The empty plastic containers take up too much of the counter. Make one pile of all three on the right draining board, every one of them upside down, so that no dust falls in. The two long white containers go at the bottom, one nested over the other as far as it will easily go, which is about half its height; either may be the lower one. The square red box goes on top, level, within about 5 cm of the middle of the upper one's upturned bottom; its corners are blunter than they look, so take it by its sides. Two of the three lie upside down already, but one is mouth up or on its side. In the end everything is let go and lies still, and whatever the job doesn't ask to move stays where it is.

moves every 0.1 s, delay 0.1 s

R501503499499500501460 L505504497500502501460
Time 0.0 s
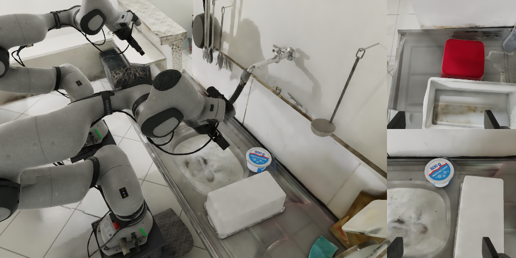C545 R525666398543587525550500414089e389620331 L435666553542587525550501413089e316618458

R502506499497499502460 L511508495499505502460
R505513496494498504460 L526520487499511504460
R508519494490497506460 L540529479498517505460
R513525490487496509460 L555540469498524507460
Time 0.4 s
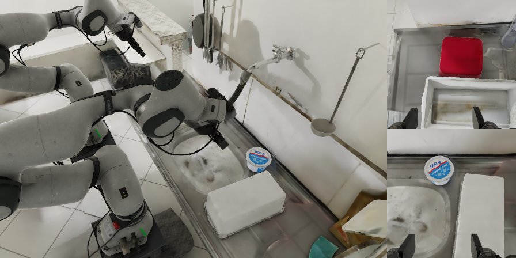C545 R526669398541588523551499414057e391618332 L438669550541589522544502410056e318615463

R517528488484495511460 L564549462498529508460
R523528485483495512460 L567553457498532510460
R527527483484495513462 L568554455499533510464
R531527480485494513472 L568552453501533510474
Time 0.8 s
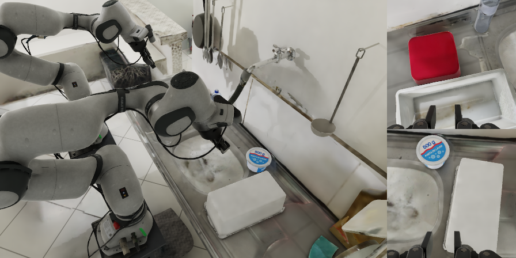C545 R529678395531594513555493417019e399609337 L454684538537592510515504401015e326604477

R533528477486494514482 L568549453502534509484
R535528474488495514491 L568547451502534508494
R537528473490495514500 L568546450503534507500
R538529471493495513500 L568546448503534505500
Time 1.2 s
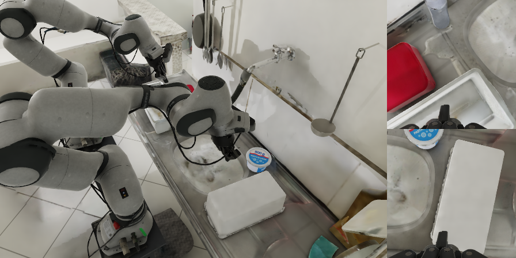C545 R536688390519598504560492420000e414599344 L471699524531595501481507402000e345594490

R539529470494496513500 L568546447503534504500
R539530468497496513500 L567545444502533503500
R540531469499497512500 L567544443502532502500
R539532469502498511500 L566543441501530501500
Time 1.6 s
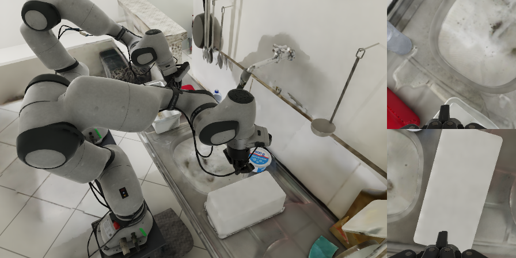C545 R545697381507600501563497422000e430593350 L488712507526596495450509414000e369591496

R539532471504498510500 L566542440500529499500
R539533471505499509500 L564541437498527498500
R539534471506500508500 L563541436497525497500
R537535470507500506500 L561539433495523496500
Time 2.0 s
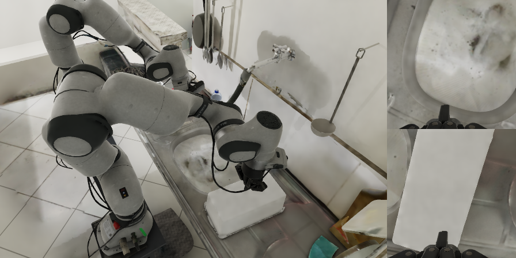C545 R553708372496600506563507422000e446592356 L504724489524596487428509431000e391596495

R537535470508501505500 L560538431493521495500
R534536469509502504500 L559535428491518494500
R533536468509502504500 L557533427489516494500
R530538468509502503500 L556531426486512494500
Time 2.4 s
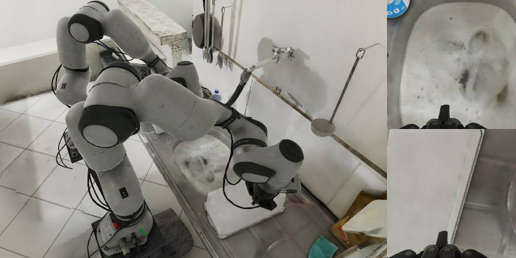C545 R559719363491598516560518422000e462593362 L518734468525594476416508446000e409604493

R528539469509503502500 L555528425484509494500
R525540474510503502500 L554525423480503494500
R522540479511503502500 L553522421478499494500
R519539488512503503500 L550518420474493496500
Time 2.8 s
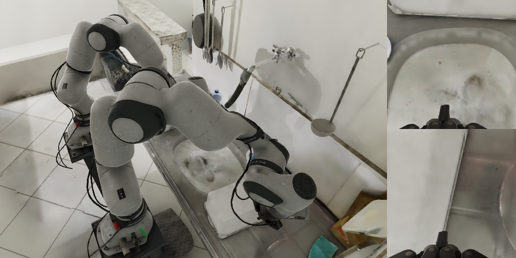C545 R564731355490596525556527422000e476598366 L530742445527587459413504451000e423616494

R516538497513502503500 L548515420471489498500
R513533508513502503500 L543511428470485501500
R511529515512501503500 L539508438471483503500
R510519517510500502500 L531504456477484504500
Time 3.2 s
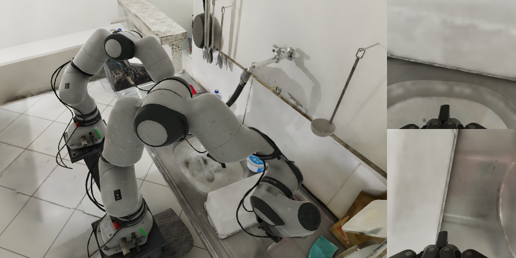C545 R565742355487592536552537423000e487605368 L540746423532574441419488442000e434630497

R509511515508500501500 L524501470482487504500
R509503510506500500500 L518499484489491502500
R509498506504500499500 L513496492493495500500
R508495503503500499500 L509495497496497499500
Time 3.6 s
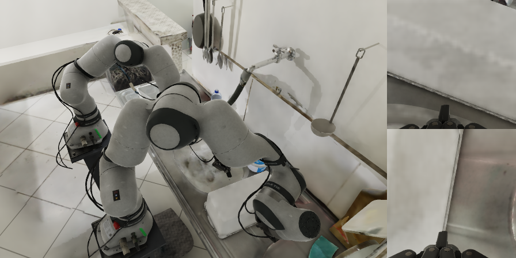C545 R566746358485590540551542425000e492608368 L544748415535567434426477437000e439639499

R508495502503500499500 L506494498498498499500
R507495502503500499500 L505495499
R507495502503500499500 L504495499
R506496501 L503497499
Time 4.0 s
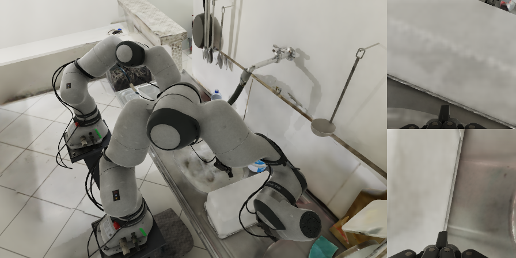C545 R567746359486590541552542425000e492608368 L546747415536566434427477436000e439640499

R504498501 L501498499
hold
hold
hold
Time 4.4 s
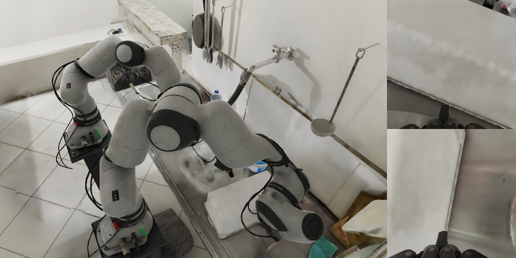C545 R568745359486589543552543426000e492608368 L546746415537565434427477436000e439640499

hold
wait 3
R499500503501500501500 L502501496498501500500
R498501506502500502500 L505502491497501500500
R495503514506500503500 L510503481494502498500
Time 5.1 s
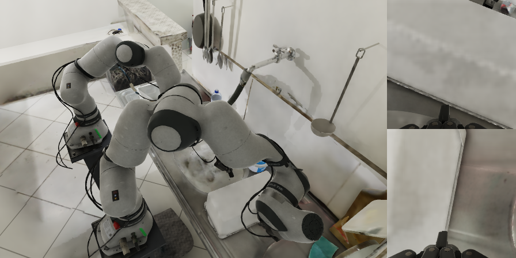C545 R568745360485589543552544427000e493609368 L546746414537565434427477436000e440641499

R493505520508500503500 L514504472491502497500
R490505525508500503500 L516502466491502497500
R488503528506500503500 L517501464492501498500
R487499528505499503500 L514496468494501499500
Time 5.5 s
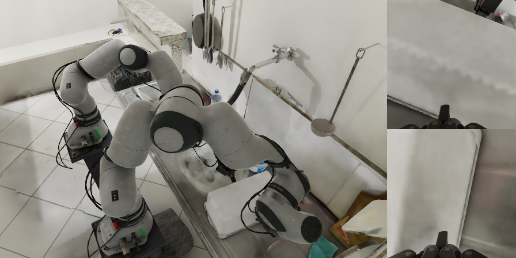C545 R566746366483585550550551430000e494609368 L549747407538559429425474439000e442646499

R485496528505499503500 L510492471495502499500
R484492522504500503500 L506488476496503500500
R481489526505501504500 L504483474496503500500
R481485522505506504500 L506480470496504500500
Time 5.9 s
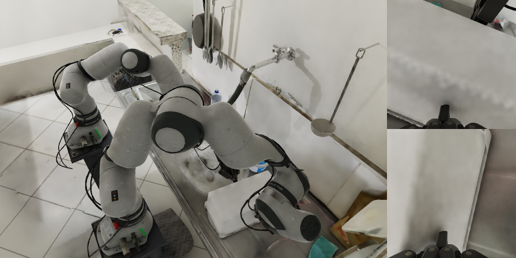C545 R566746368483585551550552431000e494609368 L551747404538558428426473439000e443649497

R480481518505510504500 L508477466497504501500
R479481510505518504500 L513478458496504501500
R477481504505524504500 L517481452495503502500
R476484500505529503500 L520484446492503502500
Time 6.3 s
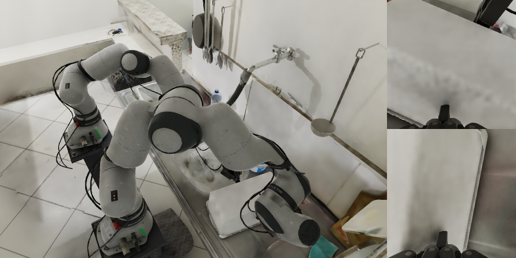C545 R567744364490584553541552425000e492608366 L554744401538557427425473440000e443651494

R474486499505531503500 L522488443488503502500
R474488503505530503500 L522494443485503503500
R475490509506528503500 L521498445482503504500
R478493516506522503500 L516503451483503504500
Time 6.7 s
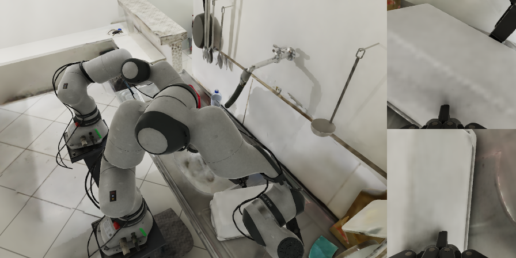C545 R565744354507584554517552416000e488605363 L561743393538550422426467442000e444658488

R481496522506517503500 L511505454485504504500
R484500523504511503500 L506505464489503503500
R486503522503507502500 L504503471492503502500
R486504514501504502500 L505500483496501501500
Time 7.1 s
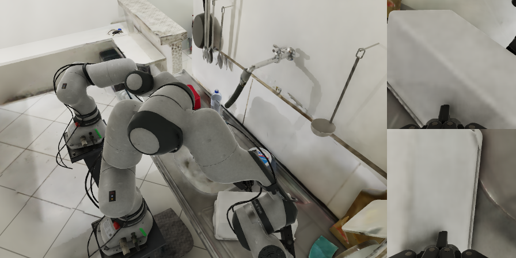C545 R563745351515583553505553415000e485603361 L566747390539543418427460444000e445669485

R486505506499503502500 L506502493499500501500
R486504498498502502500 L505502501
R486503490498502502500 L505501508
R487502487497502502500 L504501511501500501500
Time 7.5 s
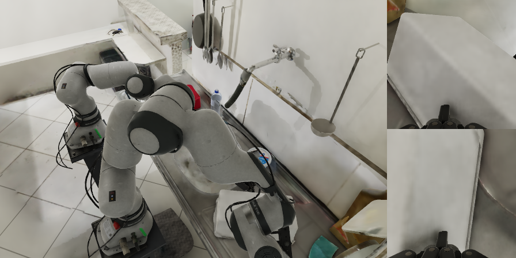C545 R562746351515583553503553416000e485603361 L568747390541541419428460444000e445672484

R487501485496502502500 L502501511
R488501488496501502500 L499501507
R488501492496500502500 L497501502
R489501495496500502500 L495501498502502501500
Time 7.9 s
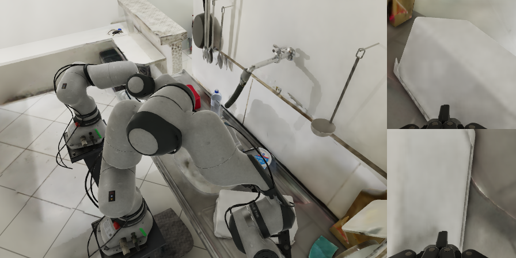C545 R562746348516584552501553415000e485603361 L570747394542541419429460442000e445672485

R489501496496500502500 L494501497502502501500
R489501497497500502500 L494501497502502501500
R489501497497499502500 L494501497502502501500
R490500499498500502500 L495501497
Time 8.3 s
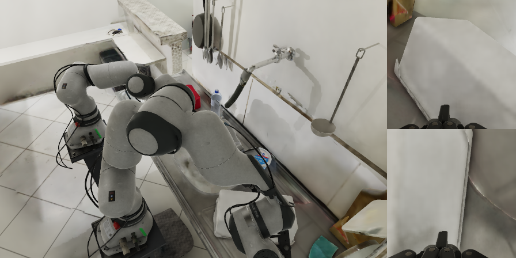C545 R561747347515585551502551414000e485603361 L570747393542542419428461443000e445672485

R493498500 L496501498
R496496501 L497500499
R498496502 L498499500
R500497501
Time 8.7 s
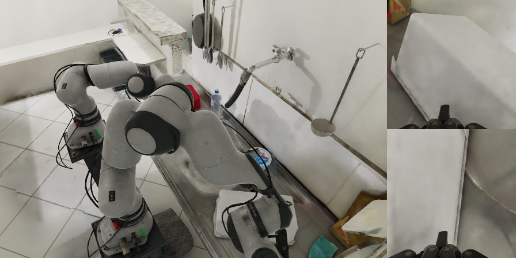C545 R559747347514585550501550414000e484602361 L569748393541543419428461443000e445672485

L499498501
L500498501
hold
L500501502
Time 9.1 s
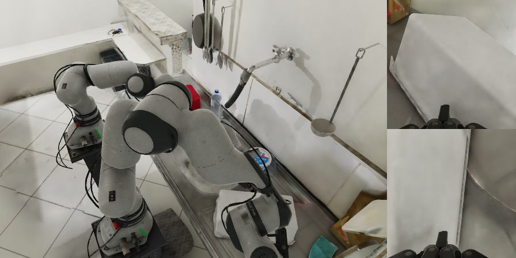C545 R559746347514585550501551414000e483602361 L569747392540543419428460443000e445671485

L500502502
L500502502
L500502502
hold
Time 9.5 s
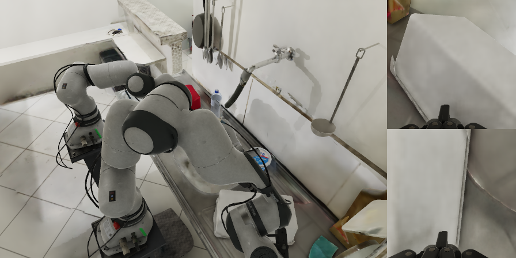C545 R559746347514585550501551414000e483602361 L569748393540543419428460443000e445671485

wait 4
R500496499 L500497500
R500490498 L499496501
R500475497 L498491503
R502460497 L498487505
R506443499501500498500 L490481510499502502500
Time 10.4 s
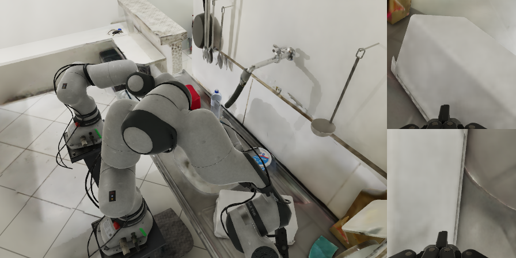C545 R558744345512587548500549413000e480601360 L569746394540544420428461443000e445669487

R509431502502499496500 L483477515498503504500
R513431509502498495500 L468475522496505506500
R516435514503497494500 L455473528494508508500
R520450522503495494500 L439474537491510510500
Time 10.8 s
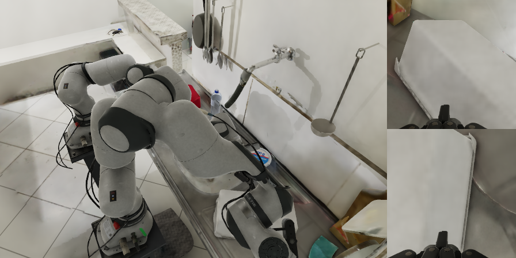C545 R562728345515586548503548412000e471596359 L564742399537545419428458445000e445661495

R523464528503494494500 L427475544491511510500
R523477535504492494500 L422477553491511509500
R524486540504492495500 L420477558492510507500
R522490546506491494500 L424476562493508504500
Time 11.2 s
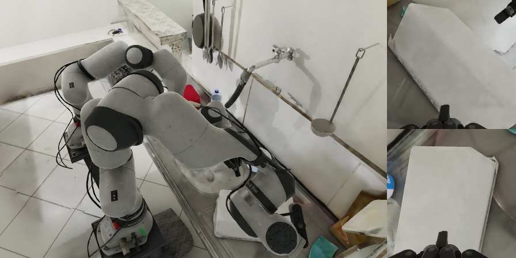C545 R567719353516585550511549414000e466595359 L547739416525542413429447454000e440649513

R522493550507490494500 L429474565493506501500
R518496553508489493500 L436473566495504497500
R515499555508489493500 L443472568496502495500
R510502560509489493500 L450470569497501492500
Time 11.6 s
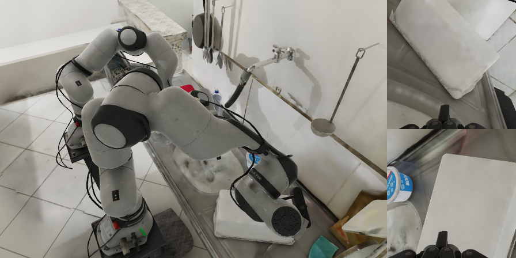C545 R571718368515581556521553418000e468595361 L528737440521540411430443458000e428637531

R505503563510488494500 L456469570499501489500
R499504567511488494500 L463468571501500486500
R493506569512487494500 L468468572502500484500
R486507572513487494500 L473468573504501482500
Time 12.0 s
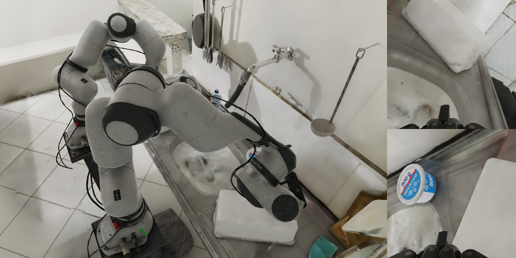C545 R571720387512576564532558425000e471596365 L514735466525540412427448455000e413627542

R480508573513487494500 L477468574506501480500
R474509573513488495500 L481468575508502479500
R469510573513488495500 L483470576511504478500
R464510572513489495500 L484472577513506478500
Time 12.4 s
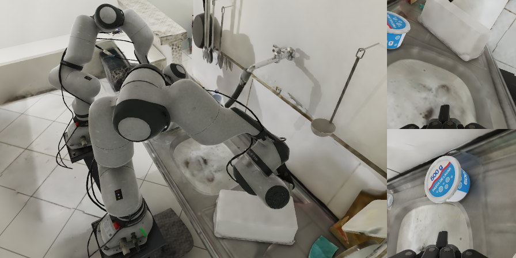C545 R564723409505568573542565437000e473597369 L505732492534543416422463450000e400619546

R460510571513489495500 L485474579515507478500
R456510569513489495500 L486476580517508479500
R454510566513489494500 L487477580518509479500
R451511562512490494500 L488478580518510481500
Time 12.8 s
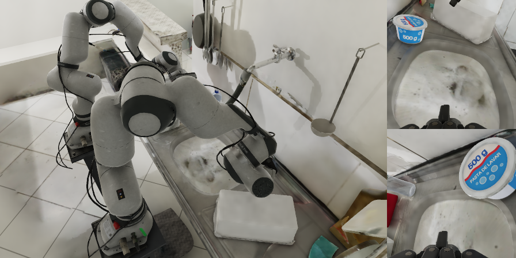C545 R550727429497560580550570450000e473597373 L497730519539550423417483447000e390614546

R449512559511491494500 L489478581518511481500
R447512556510491494500 L489480582518512483500
R446512554510491494500 L489482582518512485500
R445513550509491494500 L486485581517512488500
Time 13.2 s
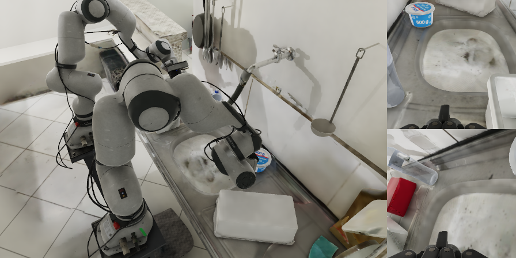C545 R534732447490553584557572461000e474598378 L488730546540560431413502451000e384611546

R444513547508491494500 L484487580516512489500
R443515545507491493500 L479491578514512492500
R442516543507491493500 L475495576512512495500
R440518542505490492500 L469502570508511498500
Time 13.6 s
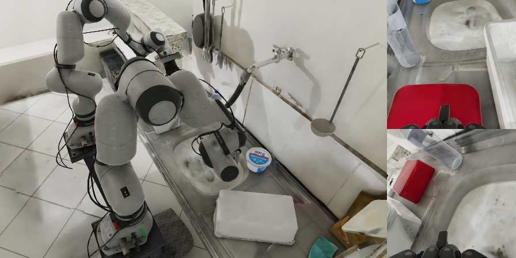C545 R516737460483549586563572472000e474600383 L476731571538570439410511457000e380611547

R439520541504490491500 L466508566505509501500
R439522540503489490500 L461518555499507505500
R440525540501488489500 L457525546494505508500
R442526541500487488500 L454532528487501512500
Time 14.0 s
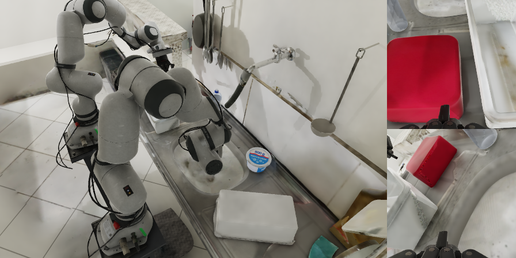C545 R496743472475548584570569482000e473602391 L458735589529575441408504460000e378615552

R444526542500486488500 L453536515482498516500
R452523543500487488500 L457536498477495519500
R459522544500487488500 L461534487475494520500
R470519540500490489500 L472528481476495518500
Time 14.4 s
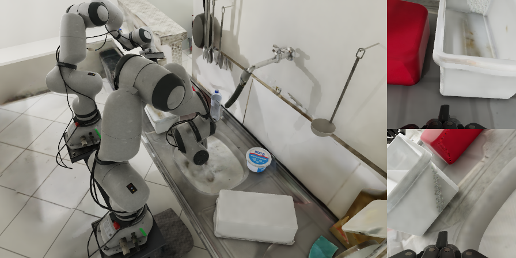C545 R477749483466551579578562493000e472604399 L437746589519567428414476455000e376623559

R478516536501492490500 L480522479478496515500
R488513528501495492500 L493514484484498511500
R495510522501497493500 L501508489488500507500
R501507515502499495500 L509502495493502503500
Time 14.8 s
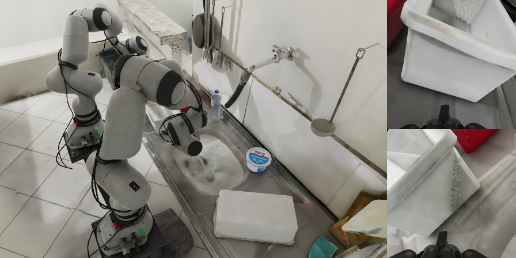C545 R469753490462554575582557500000e471607404 L428752583516555418423455455000e375630564

R505504511502501496500 L514499500496503500500
R506502508502501496500 L516498503498504498500
R506501507502502497500 L516497503499504497500
R506501507501502497500 L515498503499505497500
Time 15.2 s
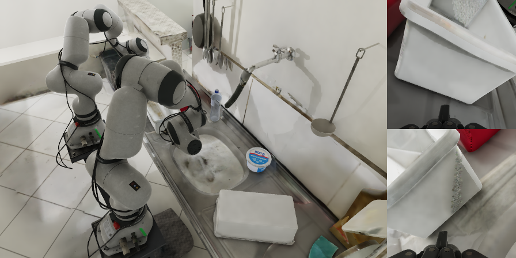C545 R469754491462554575582557501000e471608405 L427752582515553417425451455000e376632565

R506501507501502497500 L515498503499505497500
R504501506501501497500 L514500503499504497500
R502501504 L511501504500503497500
R501501502 L506501504500502497500
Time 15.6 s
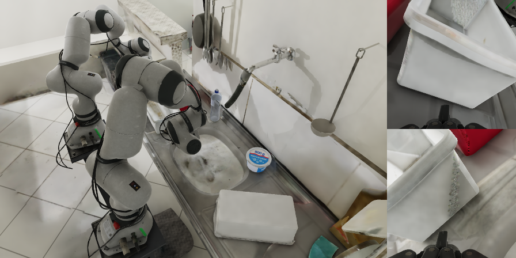C545 R470754493465554576584554500000e471608406 L431752582513552416423452458000e377633566

L501500504
L498499503
L498498501
L498498500
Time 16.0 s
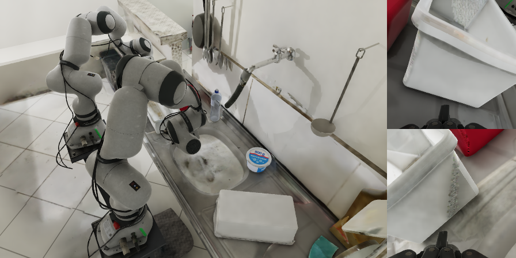C545 R470754493465554576584554500000e471609406 L431753583513552416422453459000e378635567

L499498499
L500498498
L500499497
L500499497
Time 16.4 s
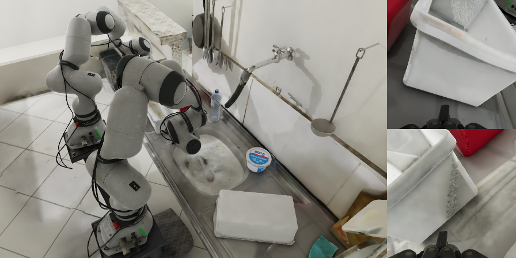C545 R470754493465554576584554500000e472609406 L431752583514552416422454459000e377635567

L500500497
L499500497
L499500498
hold
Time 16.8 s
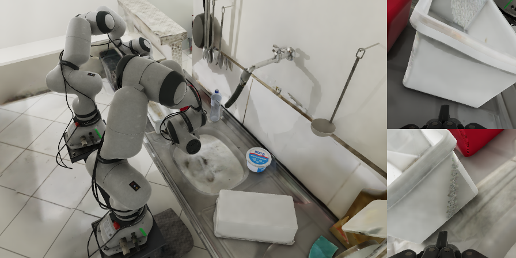C545 R470754493465554576584554500000e472609406 L431752583513552415422453459000e377635567

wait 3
R497499505502500502500 L501499496499498500500
R495498510504499503500 L503499492498497500500
R490497520507499504500 L507499483496495498500
R486497529510500505500 L511498476494494497500
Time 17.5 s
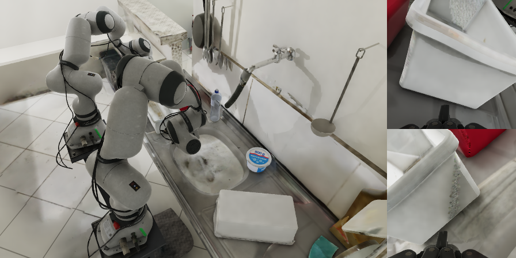C545 R469753494464552577583555502000e472609407 L430752581513550415422453460000e377634567

R484495535509500504500 L516496472494494497500
R483494537508499504500 L518494470495495497500
R484491534507499503500 L519493473495496498500
R485488532506498503500 L518491475495497498500
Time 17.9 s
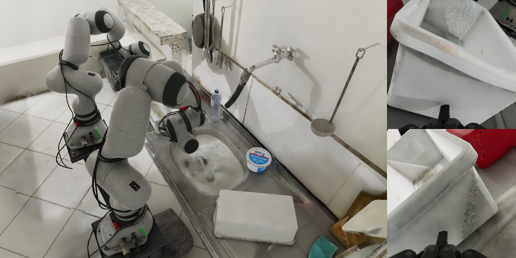C545 R465752502462546580582557506000e473611409 L433752573516545412422452461000e376634566

R485484529506498504500 L517489477495497498500
R482480532507498504500 L519487472493498498500
R481472532506499506500 L519480471493497500500
R480465531506499508500 L520474470492496501500
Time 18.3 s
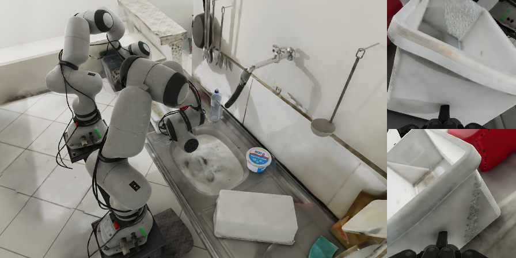C545 R465751503462545581582557506000e473611409 L433751573516546413422452460000e376632566

R481453528504501511500 L521464467491495505500
R483443524502502514500 L522456464490494509500
R489436509499505518500 L528451450488492514500
R494433494496505522500 L535450436487491518500
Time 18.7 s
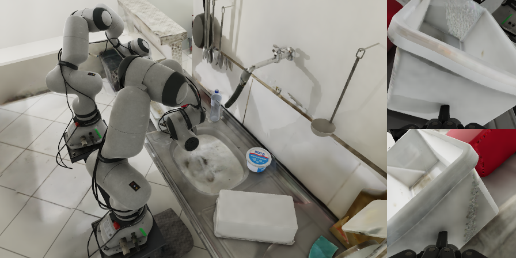C545 R468746504464544582577564500000e471608405 L433744573517547413427447457000e376627562

R502434474492507526500 L546454418485489524500
R509436459489509530500 L553457404485488529500
R514437450486512534500 L557460395485487533500
R514437447485514536500 L558462393486486536500
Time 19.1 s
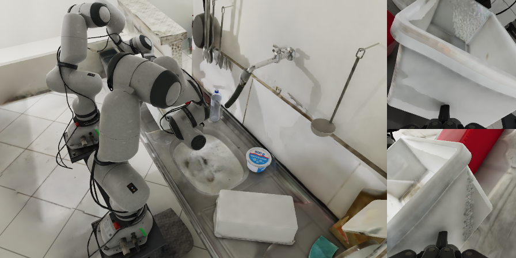C545 R479737490465549580560578479000e466601393 L443734558515543411448427456000e380619555

R511437447484516539500 L557464395487484539500
R507438449484517540500 L555464399488483540500
R503442451484518541500 L554464404489483540500
R501446452483518541500 L554463407490483540500
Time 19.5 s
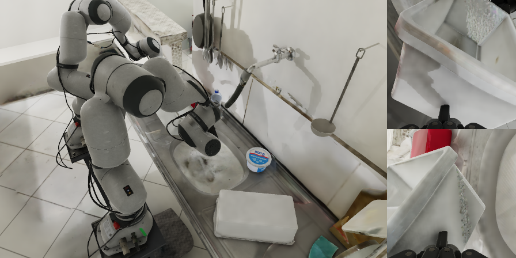C545 R494726468468554578525584452000e458594379 L455726536512540409486410458000e386611544

R501449455483520541500 L553462410490484540500
R501451457483521541500 L553462412491484539500
R500454462483522541500 L553462416491484538500
R498457465483522541500 L553462420491484538500
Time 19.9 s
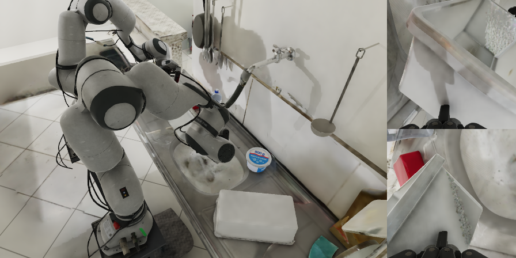C545 R505718450470559575482574435000e450591369 L466717517509539409529411464000e390605534

R494461471484522541500 L550464426491484537500
R492464478484523541500 L548466432491485537500
R490468486484524541500 L544470439491485536500
R489471491483524541500 L542473444491485535500
